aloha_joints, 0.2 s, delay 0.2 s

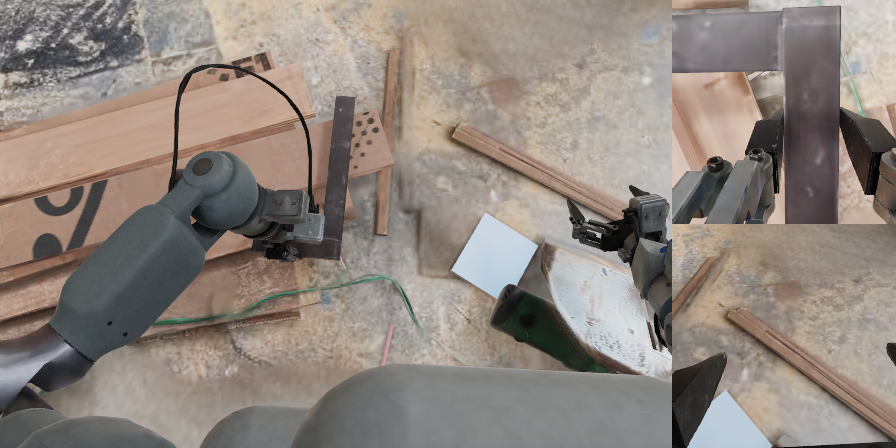R joints -95 56 40 107 25 -21 -15, 424 -340 232, 79 19 -58, 26 -96 4, 101. L joints 51 -50 8 -102 29 31 73, 333 128 150, -1 -31 -95, -100 3 0, 34. Camera 101 59 1191, 25 1 -97, 5 -100 0
[0.899, -0.871, 0.132, -1.776, 0.498, 0.540, 1.279, 0.34, -1.654, 0.982, 0.705, 1.868, 0.435, -0.358, -0.259, 1.00]

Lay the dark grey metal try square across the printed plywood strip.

[0.794, -0.940, 0.116, -1.641, 0.471, 0.636, 1.258, 0.00, -1.654, 0.982, 0.705, 1.868, 0.435, -0.358, -0.259, 1.00]
